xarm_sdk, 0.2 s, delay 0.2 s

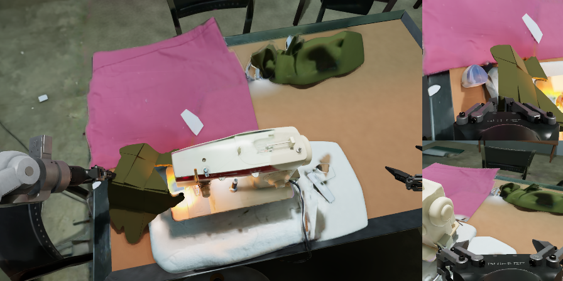R 299 -479 302, 77 26 -58, 35 -94 3, 102. L 445 258 166, 26 -42 -87, -16 -91 39, 12. Camera 108 33 948, 45 -9 -89, -19 -98 0
right.set_servo_cartesian([298.9, -479.3, 302.3, 177.2, -54.3, 22.5])
right.set_gripper_position(850)
left.set_servo_cartesian([444.7, 257.8, 166.2, 155.9, -17.4, -2.5])
left.set_gripper_position(100)

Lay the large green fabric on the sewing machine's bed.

left.set_servo_cartesian([443.8, 256.4, 153.8, 154.8, -17.5, -2.3])
left.set_gripper_position(0)
